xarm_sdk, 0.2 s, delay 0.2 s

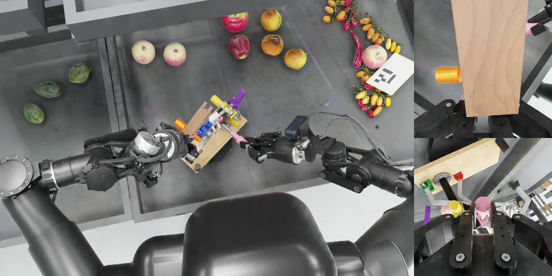R 326 -106 232, 35 74 -57, -57 65 50, 22. L 329 62 321, 28 -34 -90, -75 -66 2, 10. Camera 95 30 1314, 23 -2 -97, -9 -100 0
right.set_servo_cartesian([325.6, -106.3, 231.8, 138.9, 40.7, -168.4])
right.set_gripper_position(211)
left.set_servo_cartesian([328.6, 61.8, 321.3, 178.9, -25.7, -48.1])
left.set_gripper_position(100)

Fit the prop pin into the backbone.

right.set_gripper_position(0)
left.set_servo_cartesian([335.6, 55.3, 333.1, 179.9, -23.8, -49.0])
left.set_gripper_position(0)
